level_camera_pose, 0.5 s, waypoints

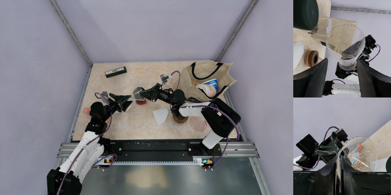R -47 598 376, -90 -29 32, 4 69 72, 5. L -125 637 358, 60 11 79, 4 -99 10, 53. Camera 854, -3 87 50, 100 3 0
R488649344410471532504569572005 L469659339560511579504401510053

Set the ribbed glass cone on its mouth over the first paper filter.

R488650344410471532504569572000 L469658339560509580504400508054
